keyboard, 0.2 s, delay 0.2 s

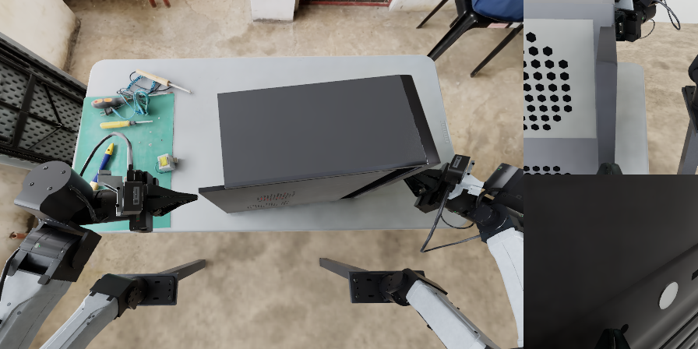R 313 508 145, -82 14 56, 56 2 83, 0. L -130 421 70, 99 11 12, 13 -2 -99, 0. Camera 711, 0 97 26, 100 0 0

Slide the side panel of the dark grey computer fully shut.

R> a1 r1 L> d4 w1
